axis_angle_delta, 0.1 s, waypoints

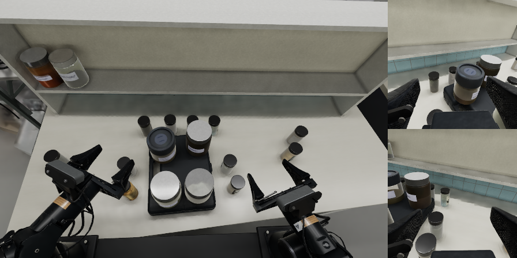R 174 -248 193, 94 28 -19, 31 -94 12, 100. L 217 162 222, 86 -47 -19, -46 -88 10, 100. Camera 14 -21 694, 51 -5 -86, -5 -100 3

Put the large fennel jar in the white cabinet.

left position: -3.0 -4.1 -0.7; rotation: 0.18 0.13 -0.98 3.7
